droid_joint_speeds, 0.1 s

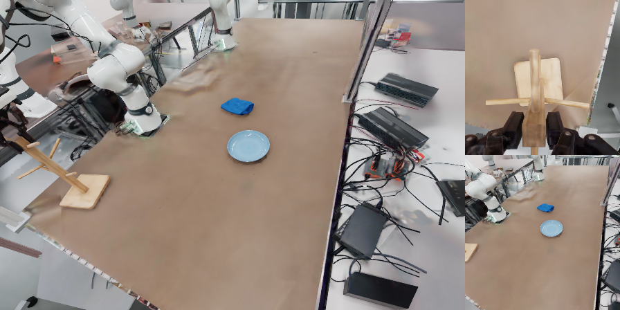R joints -16 -35 -60 -125 -31 102 -72, 467 21 321, -1 0 -100, 98 20 0, 25. Camera 588 880 734, -55 -35 -76, -41 91 -11

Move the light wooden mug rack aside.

[-0.01, 0.00, -0.01, -0.04, -0.01, 0.05, 0.01, 0.93]
